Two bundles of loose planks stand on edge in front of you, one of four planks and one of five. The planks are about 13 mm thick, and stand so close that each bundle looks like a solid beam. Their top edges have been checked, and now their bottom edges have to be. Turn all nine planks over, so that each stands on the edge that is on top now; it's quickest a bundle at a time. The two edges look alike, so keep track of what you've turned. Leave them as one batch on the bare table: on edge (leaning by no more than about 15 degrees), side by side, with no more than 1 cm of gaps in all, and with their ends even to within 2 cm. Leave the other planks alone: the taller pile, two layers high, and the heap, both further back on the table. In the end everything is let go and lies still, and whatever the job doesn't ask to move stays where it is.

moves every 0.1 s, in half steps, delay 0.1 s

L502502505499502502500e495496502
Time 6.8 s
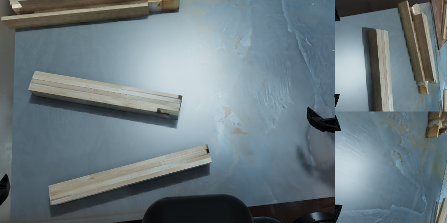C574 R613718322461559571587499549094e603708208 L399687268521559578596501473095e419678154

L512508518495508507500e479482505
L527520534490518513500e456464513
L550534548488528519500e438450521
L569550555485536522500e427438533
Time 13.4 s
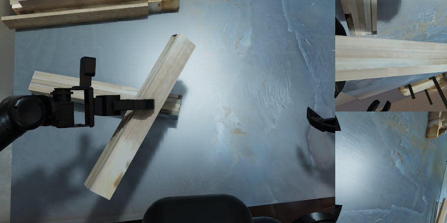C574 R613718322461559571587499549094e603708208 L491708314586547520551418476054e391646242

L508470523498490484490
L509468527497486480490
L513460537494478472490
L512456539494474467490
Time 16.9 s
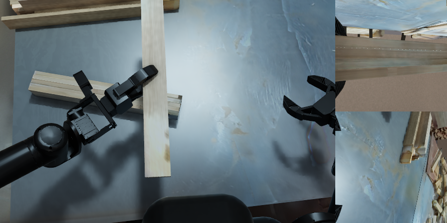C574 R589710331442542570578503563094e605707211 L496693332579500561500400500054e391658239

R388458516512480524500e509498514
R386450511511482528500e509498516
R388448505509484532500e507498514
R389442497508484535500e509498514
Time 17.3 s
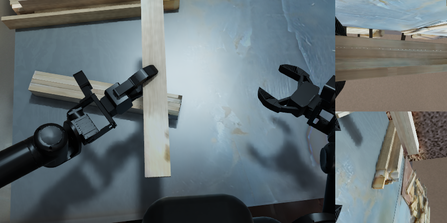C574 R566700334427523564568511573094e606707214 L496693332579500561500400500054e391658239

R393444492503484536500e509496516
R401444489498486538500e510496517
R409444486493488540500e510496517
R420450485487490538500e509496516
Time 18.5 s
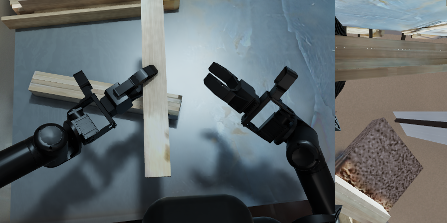C574 R522675329419479555520578559094e612704222 L496693332579500561500400500054e391658239

R466530493458494518500e508494507
R467538491458494514500e508496507
R468540487459492512500e506496507
R471540486462492509500e506496507
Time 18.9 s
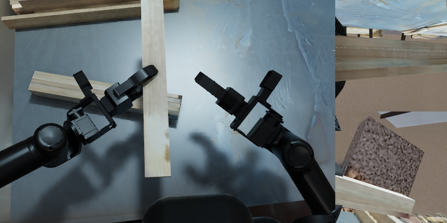C574 R515681327419486557507594533094e613703224 L496693332579500561500400500054e391658239

R475540486465494506500e506496507
R476538484470494505500e505496504
R478534485474494505500e504496506
R484528487480494503500e502498505
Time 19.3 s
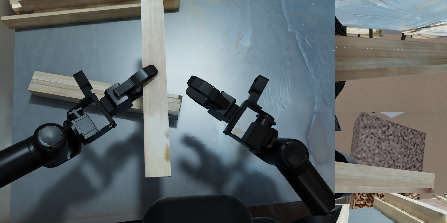C574 R510689324417495555501600510094e614703225 L496693332579500561500400500054e391658239

R488522491485496500500e503498503
R493512495491498501500e501498503
R499506497e502500501
hold
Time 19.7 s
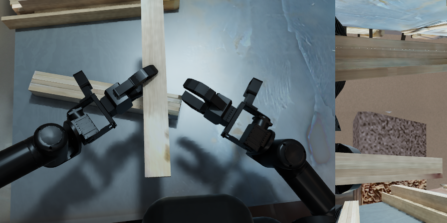C574 R508692323416499554500600501094e615702226 L496693332579500561500400500054e391658239

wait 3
R487502499
R477500499
R473500498
R477500499
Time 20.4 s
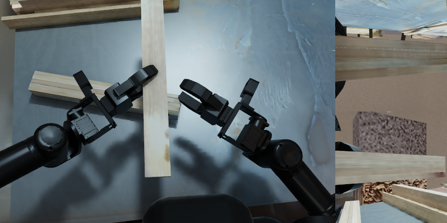C574 R505693322416500554500600500094e613704226 L496693332579500561500400500054e391658239

R478500500
R480500501
R485500500
R485500500
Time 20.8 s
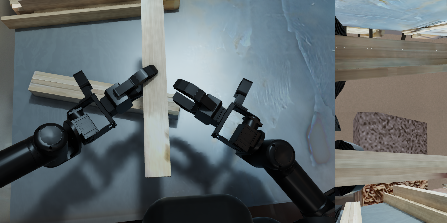C574 R501693322416499554499600500094e610705227 L496693332579500561500400500054e391658239

R485500500
R486500499
R487500499
R489500500
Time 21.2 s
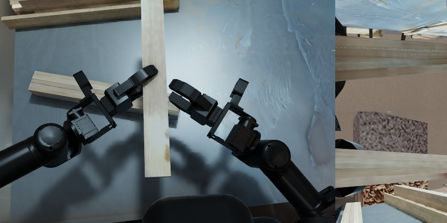C574 R499693322416499554499600500094e608707228 L496693332579500561500400500054e391658239

R489500500
R489500500
R489500500
R488500502
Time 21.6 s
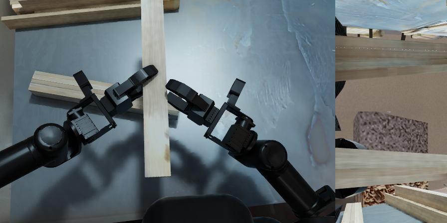C574 R496693322416499554499600500094e606707228 L496693332579500561500400500054e391658239

R489500500
R489500500
R489500500
R489500500
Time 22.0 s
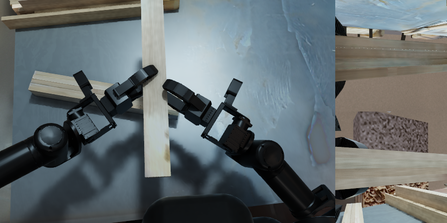C574 R495693322416499554499600500094e605708228 L496693332579500561500400500054e391658239

R489502500
R493502502501500498460
R497500501501500498460
R500498500501500498460
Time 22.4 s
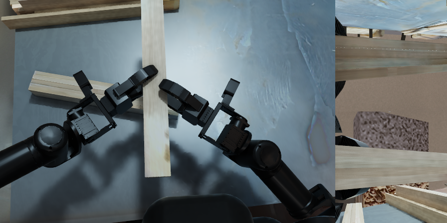C574 R493693322416500554500600500084e604709229 L496693332579500561500400500054e391658239

R500500500500500500460
R500498500500500500460
R498498499500500500460
R498498499500500500460
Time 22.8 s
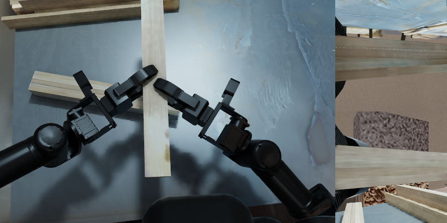C574 R493693322416500554500600500054e604709229 L496693332579500561500400500054e391658239

R500498500500500500460
hold
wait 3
L500500500500502500540
L500500500499502502540
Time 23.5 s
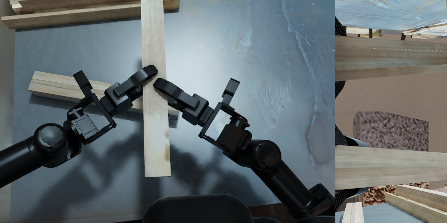C574 R493693322416500554500600500054e604709229 L496693332579500561500400500055e391658239

L498502499499500502537
R501494503 L496512499497498501520
R500492500 L496516499496500500507
R500492500 L496514499
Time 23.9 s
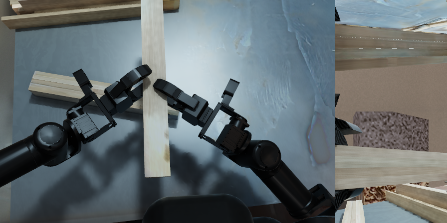C574 R493694322416501554501600499054e604709229 L497691332580499561499400499095e391657239

R500492500 L497508501
R500494500
R500494500
L490500494
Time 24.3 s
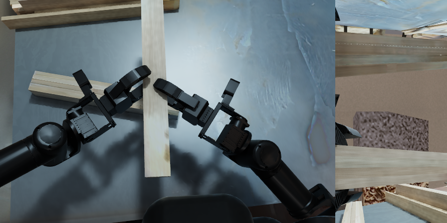C574 R493694322416501554501600500054e604709229 L496692332580500561500400500095e391657239

L479500487
L473498487
L480496490
L480494490
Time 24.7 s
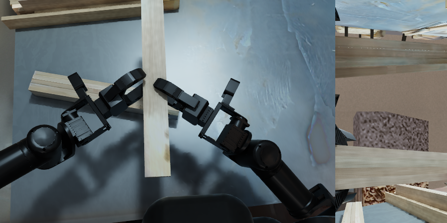C574 R493693322416501554501600500054e604709229 L492693330580500560500400501095e389656236

L477494487
L474494485
L475496486
L469478469
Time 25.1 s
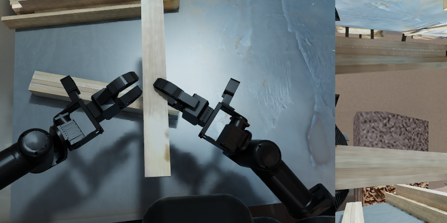C574 R493693322416501554501600500054e604709229 L487692327580500560500400501095e387654229

L462462449
L460450437
L464444434
L472448446
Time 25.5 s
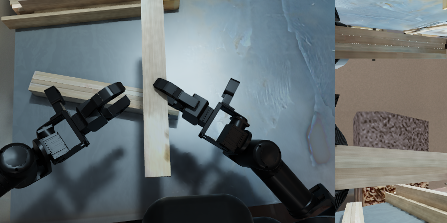C574 R493693322416501554501600500054e604709229 L479684314580501560500400501095e384650216

L478456457
L490474477
L496488494
L500494500
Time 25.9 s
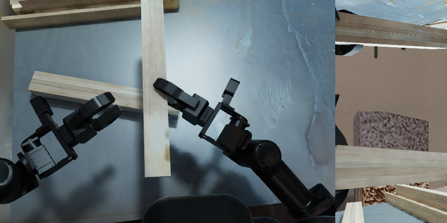C574 R493693322416501554501600500054e604709229 L477679309580500560500400501095e383647206

L499496502
L499496502
L499496502
hold
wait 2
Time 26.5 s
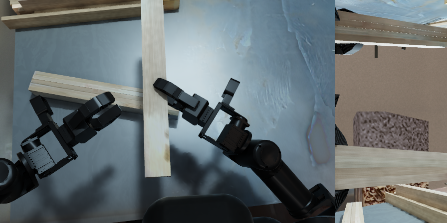C574 R493693322416500554501600500054e604708229 L477678309580500560500400500095e383647206

hold
R504508500500500494490
R510514502501500487490
R518522503501500481490
R521522502502502479490
R518520503503502482490
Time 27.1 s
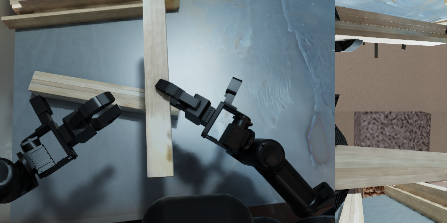C574 R495696322416508553510600500054e606707230 L477678309580500560500400500095e383647206

R518520503501500481490
R523526503500500478490
R525522503502502479490
R520520504501502481490
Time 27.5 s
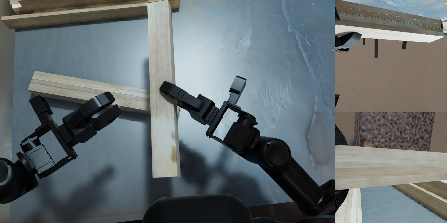C574 R500701322418520554525597501054e610705232 L477678309580500560500400500095e383647206

R520522504502502479490
R522524504503500477490
R524524505502500479490
R522520504501502481490
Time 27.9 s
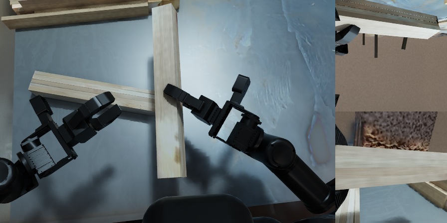C574 R503705322422531554538593502054e613702233 L477678309580500560500400500095e383647206

R524522505502502479490
R524522505502502479490
R524526505501502477490
R521522502502500479490
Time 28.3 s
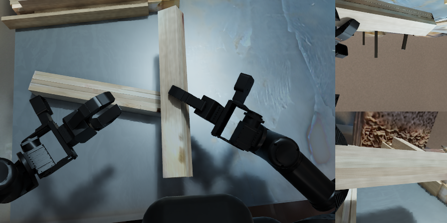C574 R507709323427540555549587502054e615701235 L477678309580500560500400500095e383647206

R521522502501500481490
R524526505500502478490
R524528505501502477490
R522522504502502479490
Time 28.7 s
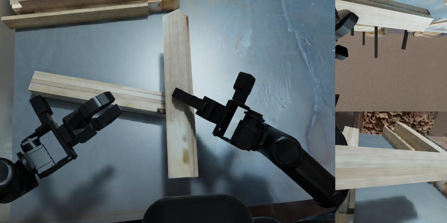C574 R511713323433550555561579502054e617699237 L477678309580500560500400500095e383647206

R522522504502502479490
R525524503502502479490
R526526504503502477490
R524524505502502479490
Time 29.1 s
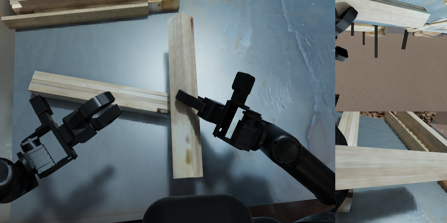C574 R515718323442559555573568503054e618697240 L477678309580500560500400500095e383647206

R524522505499502480490
R528526507500502478490
R529528507501502477490
R528526507502502479490
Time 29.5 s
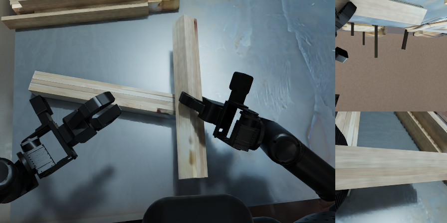C574 R518721323449566555580560504054e618696242 L477678309580500560500400500095e383647206

R527526508502502479490
R529528507501504477490
R531528508501504475490
R527524508500502478490
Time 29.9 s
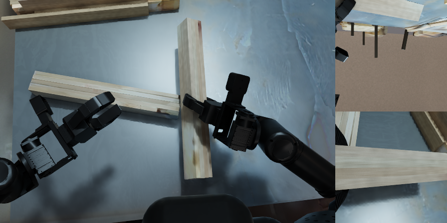C574 R523725323460573556589545504054e618696245 L477678309580500560500400500095e383647206

R527526508500504478490
R529526507501504477490
R530528505501502477490
R529524507502504479490
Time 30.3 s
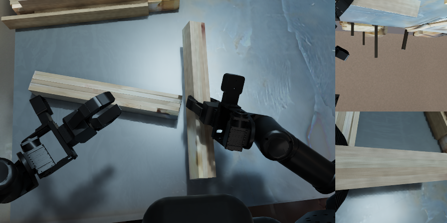C574 R526729323469577556594534504054e617696247 L477678309580500560500400500095e383647206

R531526508502504479490
R529526507501502477490
R531528508501504477490
R529524509502504479490
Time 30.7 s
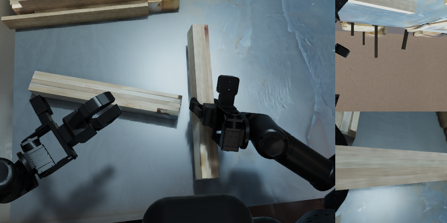C574 R531734324482580557598519504054e615696250 L477678309580500560500400500095e383647206

R530526505502504479490
R532526506503504477490
R532528506501504477490e497492518
R528524507501504481490e499490519
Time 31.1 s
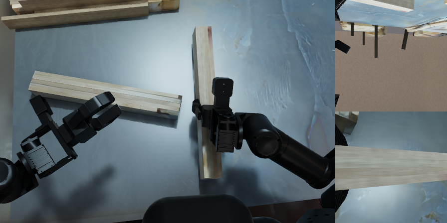C574 R534738324491581557600508504054e614696251 L477678309580500560500400500095e383647206

R523526507501504487490
R521530506501504492490
R517526507500504494490
R516524504500504494490
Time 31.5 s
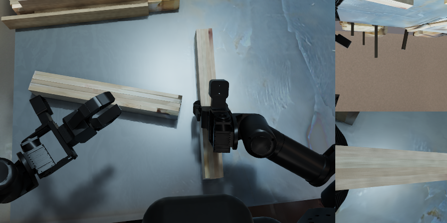C574 R536742324496582557600502504054e614695253 L477678309580500560500400500095e383647206

R515524506502504494490
R516526504
R514526501
R514516503500504496540
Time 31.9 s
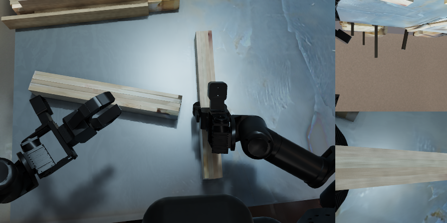C574 R536746325496581558600502504054e613696252 L477678309580500560500400500095e383647206

R514510503499504497540
R516510502500504496538
R518512498498502495522
R519510497498502495508e509490506
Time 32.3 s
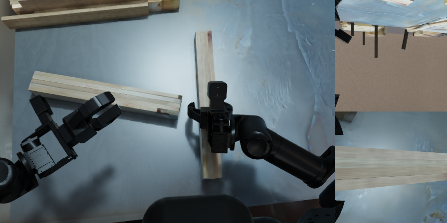C574 R535745325496581558600502504094e613696252 L477678309580500560500400500095e383647206

R518510498498504495500
R512476498
R508446497
R490416504
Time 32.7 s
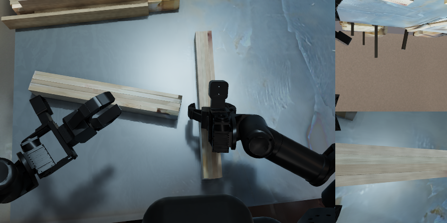C574 R536740325497582557600501503095e614692257 L477678309580500560500400500095e383647206

R474408507
R456424508e502404610
R455448510504500495500
R477480504503498493500
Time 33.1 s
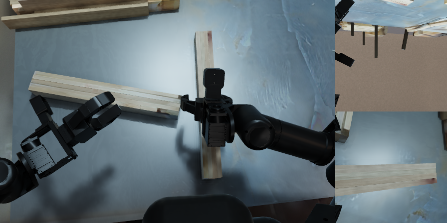C574 R528725326496582557600503502095e613684268 L477678309580500560500400500095e383647206

R501498503500498494500
R511508500
R512508503
R510508502
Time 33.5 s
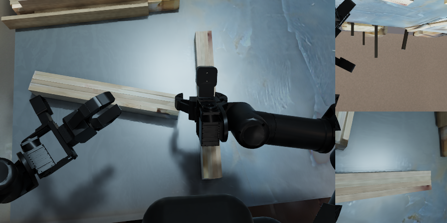C574 R526722326496581558600502504095e612676275 L477678309580500560500400500095e383647206

R510508502
R509508499
R506506500
R504502501
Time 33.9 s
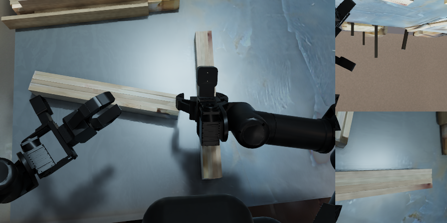C574 R527723326498582558600501503095e612676275 L477678309580500560500400500095e383647206

hold
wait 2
R497500503e497500501
R486498509503496503500e495500502
R466496516508490507500e491500507
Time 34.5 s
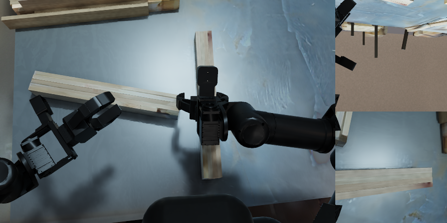C574 R527724326498581558600501503095e611676276 L477678309580500560500400500095e383647206

R449496525512484509500e485498511
R434496530513480511500e481498516
R424494534512476513500e477496519
R413492535515470512500e474494522
